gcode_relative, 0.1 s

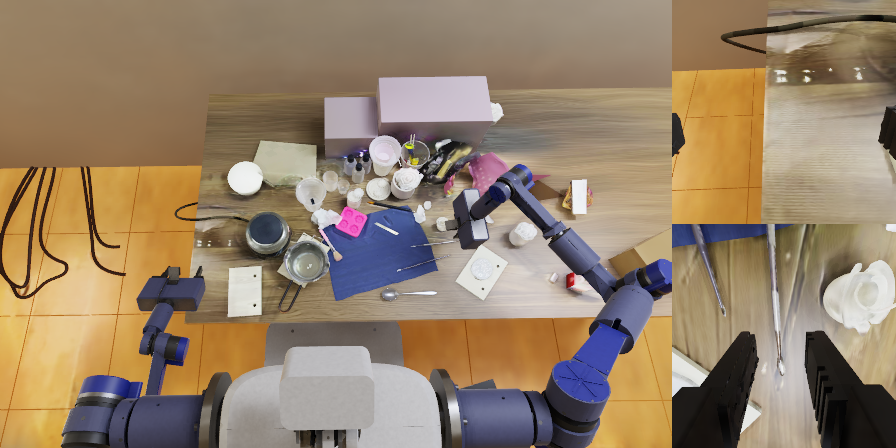R 481 -375 87, 0 11 -99, 100 7 1, 20. L 371 418 111, 77 -1 -64, -2 -100 -1, 82. Camera 57 -12 1310, 35 0 -94, -2 -100 0

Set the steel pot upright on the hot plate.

T1 G91 G1 X-0.5 Y-0.5 Z0.1 A0.0 B0.0 C0.0 S18.9
